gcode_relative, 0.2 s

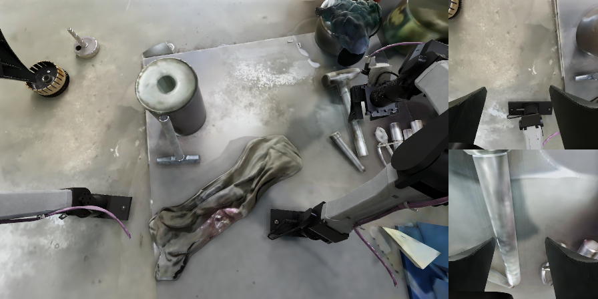R 354 -514 31, 18 -2 -98, 16 -99 5, 69. L 275 378 304, 44 0 -90, 1 -100 0, 87. Camera 71 -99 630, 23 5 -97, 8 -100 -3

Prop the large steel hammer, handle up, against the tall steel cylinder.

T1 G91 G1 X-0.4 Y0.2 Z-1.2 A0.2 B0.0 C-0.2 S64.7
